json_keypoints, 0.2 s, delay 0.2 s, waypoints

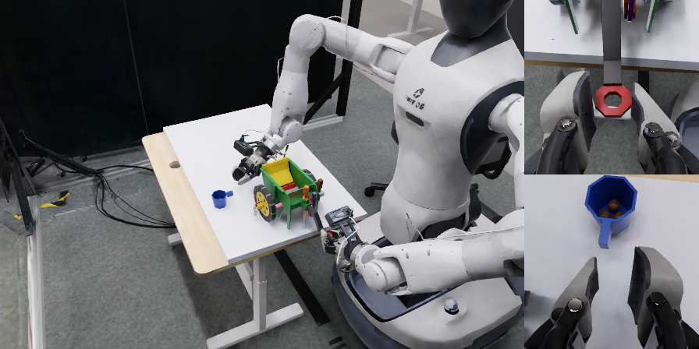R 506 -320 68, 82 16 -55, 17 -99 -4, 24. L 368 28 80, 7 -93 -36, -100 -8 0, 28. Camera 880 695 971, -32 -71 -63, -91 41 0
{"right": {"points": [407.9, -339.4, 134.6, 502.4, -298.6, 69.2, 509.7, -341.9, 67.4]}, "left": {"points": [358.5, 140.0, 122.5, 343.8, 26.4, 79.6, 391.2, 30.2, 79.5]}}

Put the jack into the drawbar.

{"right": {"points": [409.1, -330.2, 123.9, 503.9, -289.6, 58.8, 512.2, -332.6, 58.8]}, "left": {"points": [358.3, 140.5, 122.6, 357.2, 28.1, 79.3, 377.1, 29.7, 79.3]}}
